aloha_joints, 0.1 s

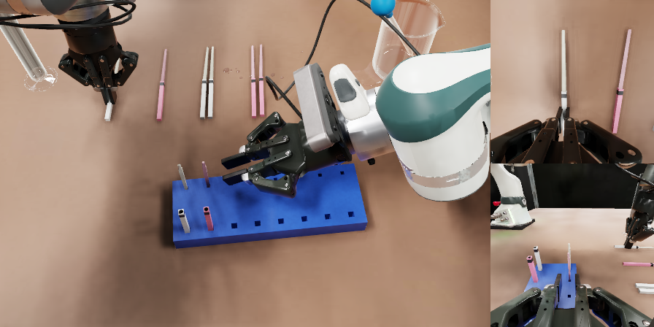R joints -18 87 67 -118 8 183 -106, 385 64 68, -13 92 -38, 99 14 -1, 23. L joints -45 41 24 -103 -25 130 -8, 561 293 20, -16 -1 -99, 5 -100 0, 6. Camera 6 0 706, 52 6 -85, 5 -100 -5
[-0.778, 0.721, 0.427, -1.795, -0.437, 2.269, -0.146, 0.07, -0.321, 1.516, 1.170, -2.061, 0.135, 3.192, -1.842, 0.26]

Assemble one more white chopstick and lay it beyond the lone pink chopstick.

[-0.775, 0.730, 0.425, -1.786, -0.440, 2.269, -0.145, 0.22, -0.324, 1.532, 1.170, -2.058, 0.127, 3.192, -1.852, 0.25]
